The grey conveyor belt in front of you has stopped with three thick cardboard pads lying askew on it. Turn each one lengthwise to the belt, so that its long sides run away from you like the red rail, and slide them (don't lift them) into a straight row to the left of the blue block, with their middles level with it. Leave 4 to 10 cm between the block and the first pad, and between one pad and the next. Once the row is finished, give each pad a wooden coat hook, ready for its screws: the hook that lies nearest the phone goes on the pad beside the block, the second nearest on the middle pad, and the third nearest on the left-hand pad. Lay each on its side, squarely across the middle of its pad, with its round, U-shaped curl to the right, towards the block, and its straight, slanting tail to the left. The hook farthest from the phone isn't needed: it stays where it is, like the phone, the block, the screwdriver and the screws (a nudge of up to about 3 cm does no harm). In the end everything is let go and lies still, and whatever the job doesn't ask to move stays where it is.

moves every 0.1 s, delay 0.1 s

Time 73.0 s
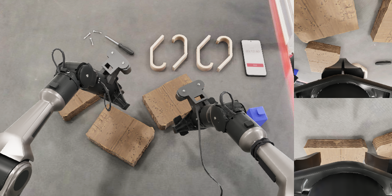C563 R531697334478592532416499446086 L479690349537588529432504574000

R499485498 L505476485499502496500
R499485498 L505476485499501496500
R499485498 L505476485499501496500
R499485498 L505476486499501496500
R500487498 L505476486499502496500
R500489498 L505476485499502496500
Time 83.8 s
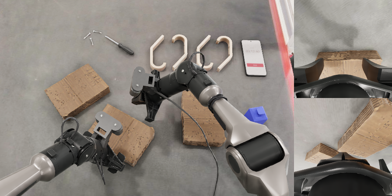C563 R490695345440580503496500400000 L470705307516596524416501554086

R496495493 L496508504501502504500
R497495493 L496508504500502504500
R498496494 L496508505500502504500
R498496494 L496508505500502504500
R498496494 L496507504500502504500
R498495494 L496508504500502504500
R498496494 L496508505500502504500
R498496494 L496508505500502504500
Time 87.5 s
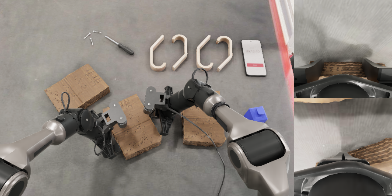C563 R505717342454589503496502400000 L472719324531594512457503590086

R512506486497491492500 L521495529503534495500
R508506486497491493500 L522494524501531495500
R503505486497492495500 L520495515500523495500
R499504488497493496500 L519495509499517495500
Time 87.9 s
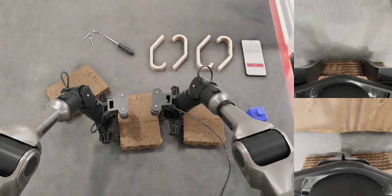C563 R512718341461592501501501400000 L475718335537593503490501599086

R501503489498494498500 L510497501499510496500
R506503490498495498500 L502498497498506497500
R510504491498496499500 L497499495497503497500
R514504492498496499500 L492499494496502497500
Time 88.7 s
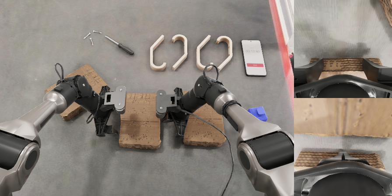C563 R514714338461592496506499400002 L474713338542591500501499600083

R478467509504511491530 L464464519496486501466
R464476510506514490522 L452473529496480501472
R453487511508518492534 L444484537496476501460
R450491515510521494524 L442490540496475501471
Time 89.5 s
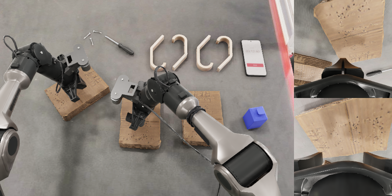C563 R488700341472594517470508405081 L445699362537591519458498591000

R444489525514522512500 L445498541501478500500
R446486524515520514500 L449497537502480500500
R454484523514516514500 L458497530503484500500
R460483522514513514500 L465496525503486500500
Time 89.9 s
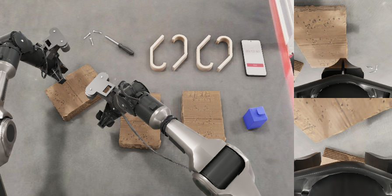C563 R470700344469590531445509417085 L428699377532590529438496578000

R475483520513507510500 L478496514502492500500
R485484519512503506500 L488496507501496501500
R492484518511499503500 L494497501
R493484518511498502500 L497496500
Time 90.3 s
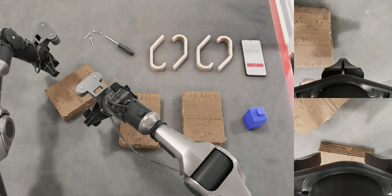C563 R463700345467587536436507424085 L422699382529589534431495572000

R494484517511498502500 L498496500
R495485517511498502500 L498497500
R496486516511498501500 L498497500
R496486516511498501500 L498496500
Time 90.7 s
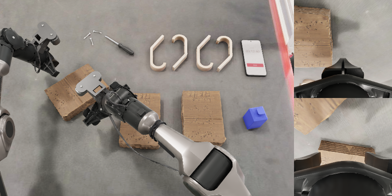C563 R463700345466587537435507424085 L421699382529590534431495572000

R495486516511498502500 L498496500
R495486516511498502500 L498496500
R495486516511498501500 L498496500
R495486516511498501500 L498496500
R495486516511497502500 L498497500
R495486515511497502500 L499498500
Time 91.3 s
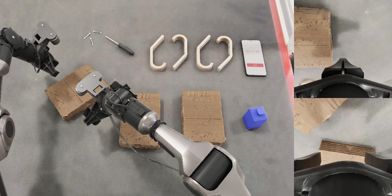C563 R463700345467587537435508424085 L421699381528590534431495572000

R495485515511497502500
R495485515510498502500
R495485515510498502500
R495485515510498502500
R495485515510498502500
R495485515510498502500
R495485515510498502500
R495485515511498502500
R495486514510498502500
R496489511507498501500
R497491508505498501500
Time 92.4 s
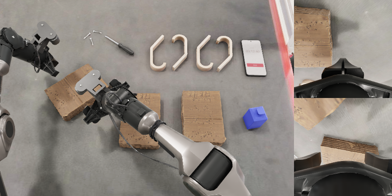C563 R463698347466585541436511424085 L421699381528590534430495572000

R497492507505499501500
R498494506504499501500
R498494506504499501500
R498494506504499501500
R498494506504499501500
R498494506504499501500
R499494506504499501500
R499495506504499501500
R499495506504499500500
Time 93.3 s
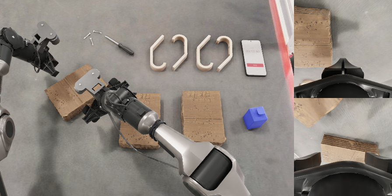C563 R462698348465584541436511424085 L421699381528590534430495572000

R499496505504499500500
R499496505503499500500
R499496505503499500500
R499496505503499500500
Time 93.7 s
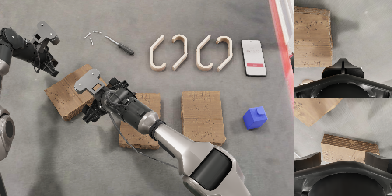C563 R462697348465584542437512423085 L421698381528590534430494572000

R500496505503500500500
R500496505503500500500
R499496504
R499496504
R499497504
R499497504
R499496504
R499497504
R499497504
R499497504
R490502503501503504500 L500509500498500499500
R481508502499507507500 L501519500496501499500
R472521500497511510500 L502532500495502499500
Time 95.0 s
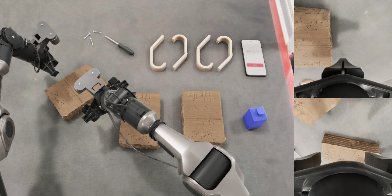C563 R461698349465583543435511425085 L421699382528590534430494572000

R468532498496512512500 L503543499494503499500
R476536499498508509500 L502545499494504499500
R485535501500504505500 L502542500496503498500
R489520508502501503500 L506534495497502498500
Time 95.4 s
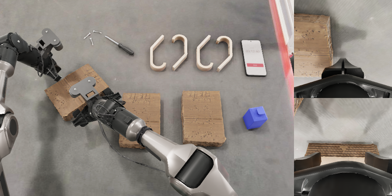C563 R453710348462582543425500433085 L421709381529592528432499573000

R488509513503500502500 L511525491
R484497519504500502500 L517518485
R481488523504500502500 L521509482
R491490512502494500500 L519505478501503498500
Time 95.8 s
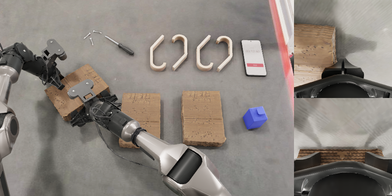C563 R449716351462581544425500434085 L422717378529592527432499573000

R499493501500489500500 L520508470498505497500
R508495491499480499500 L523516452494509494500
R512495485498473498500 L523521440493512493500
R513491482499469497500 L522523433492514492500
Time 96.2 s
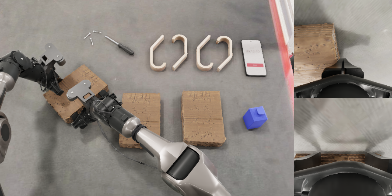C563 R451719348461586533435500424085 L422714372529590533433494574000

R510488480499466497500 L524522430493516491500
R508488477499465497500 L527522427492518491500
R506488474498465497500 L530522426492519490500
R501488474499468498500 L531520431491518490500
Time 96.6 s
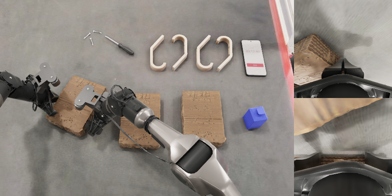C563 R458720342459590513467499406086 L422716355535589530442496581000

R498488474498471498500 L532518436491517489500
R493488478499479501500 L529515449491514490500
R490488479498484502500 L528513458491511490500
R494490483498491504500 L520511469491508491500
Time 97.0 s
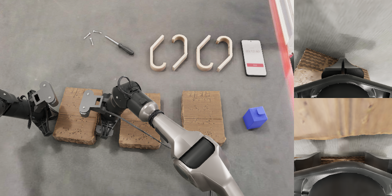C563 R462719338463593501494499400086 L424718341541588525452497588000

R499490485497494504500 L513511475491506491500
R503492486497496504500 L508510478491505491500
R508493487496497503500 L503510481492504491500
R507481488496498503500 L502497485492503492500
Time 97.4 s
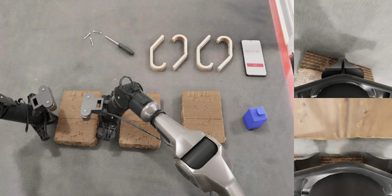C563 R463719336462593499501499400086 L424718338544587522456499590000

R507469491496499502500 L502484488493502493500
R520462503495507501492 L494466501494496495523
R534459512494513499492 L485455512495490497523
R553469527494522497483 L472455530495479498540
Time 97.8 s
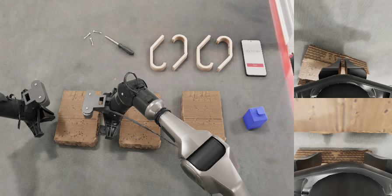C563 R465711337461592500499499400080 L421709340545586524453500589014

R566482536493527495487 L463461542496471498536
R572494540493531495481 L457468550498465497540
R572500542494532495487 L455475553499463495534
R570501542496532497491 L456482553500464493522
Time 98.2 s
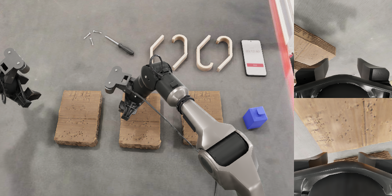C563 R485704350466594509469498405057 L408691356533585541428495569071

R569501544498532498500 L457483552502466492508
R569500545500532500500 L464487544503471493500
R569500546501531500500 L470490537503476494500
R569500546502531501500 L481499523502486496500
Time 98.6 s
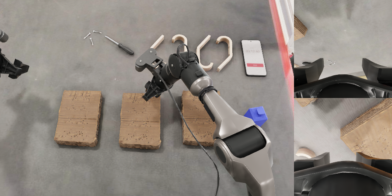C563 R508704366474595520437500422051 L395682372520582554408498539085

R569500547504531502500 L489505513501493497500
R569501549506530503500 L495509506
R569502550507529503500 L497509505
R569500551509529503500 L498508506
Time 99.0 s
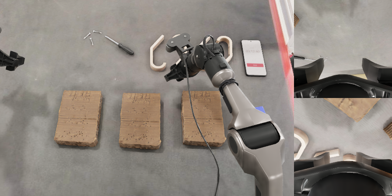C563 R530704381482593533415503447051 L392681375518581556405500530085

R569498551510528503500 L498507506
R569496552512527504500 L498507506
R570494552514526505500 L498507505
R566492549516524505500 L498507505
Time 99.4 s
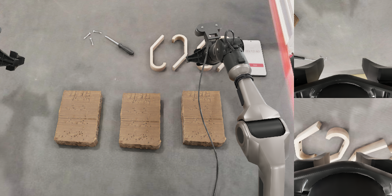C563 R552705397492588547403504477051 L392681375518581556405500530085

R562490546517522504500 L498508505
R555488541517519503500 L499508505
R550486537517517503500 L499508505
R533485525513510502500 L498508505
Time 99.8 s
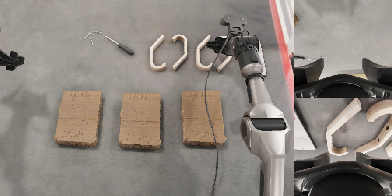C563 R571706411502580560400502501051 L392681375518581556405500530085

R518486514509505501500 L498508505
R507485507506501499500 L498507505
R502484506505500499500 L498507505
R502485505504500499500 L499508505
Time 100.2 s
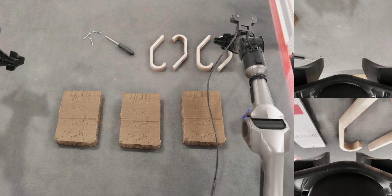C563 R578706415505576564400500508051 L392681375518581556405500530085

R502485504504500499500 L499508505
R502487503503500499500 L498508505
R502487502503500499500 L498508505
R502487502503500499500 L498508505
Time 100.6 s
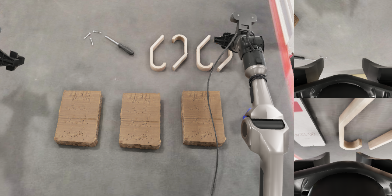C563 R578705415505576565400500508051 L392681375518581556405500530085

R502487502503500499500 L498508505
R502487503504500499500 L498508505
R501487503504500499500 L499506505
R502487503504500499500 L499502504
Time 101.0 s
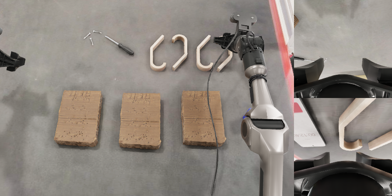C563 R578706415505576564400500508051 L392683375518581555405501530085

R502483503504500499500 L499499503
R502482504505500499500 L500498503
R502481504505500499500 L500498503
R502481504505500499500 L500498502
R502481504505500499500 L499498502
R502481504505500499500 L500498502
R502481504505500499500 L500498502
R502481504505500499500 L500498502
R502481504505500499500 L500498502
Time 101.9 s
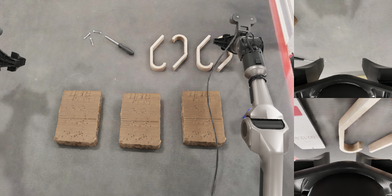C563 R578707415505577564400500508051 L392683376518581555405501530085

R502483503504500499500 L500498502
R501488502 L500498502
R501494501 L500498502
R501497501
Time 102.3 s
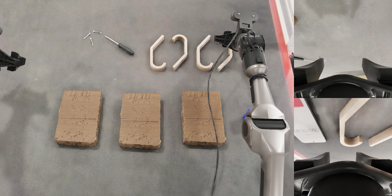C563 R578703416506574567400500508051 L392683376518581556405501530085

R501497501
R501497501
R501497501
R501498500
R501498500
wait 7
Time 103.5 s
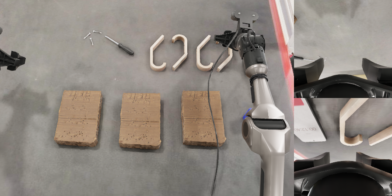C563 R578703416506574567400500508051 L392683376518581556405500530085

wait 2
R500511497497501501500
R500522493494501501500
R500535492493501501500
R500544492492500501500
R500539497495500501500
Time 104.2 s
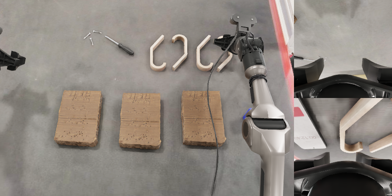C563 R578708414506577563400500509051 L392683376518581556405500530085

R500535501497500501500
R500531502
R500527502
R500518502499500501460
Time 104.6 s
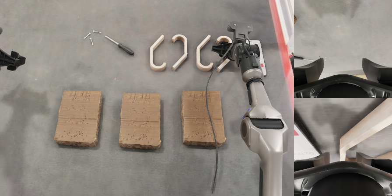C563 R578718414505579561400500509051 L392683376518581556405500530085

R499510502499500501460
R499507500499500501464
R499507499499500501484
R499509498498500501492
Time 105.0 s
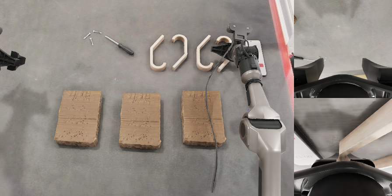C563 R578719415505578562400500509009 L392683376518581556405500530085

R499508498498500501492
R499508497498500501492
R499501497
R499493497
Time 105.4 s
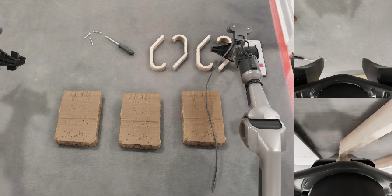C563 R578719415505578562400500509009 L392683376518581556405500530085

R499483493497501501492
R498473489496501501492
R497471487497502501492
R496476485497502502492
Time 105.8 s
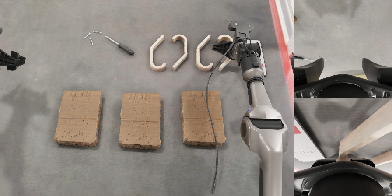C563 R579714413506579561400500509009 L392683376518581556405500530085

R495489488497501501492
R495500492497500501492
R495504496
R495505497
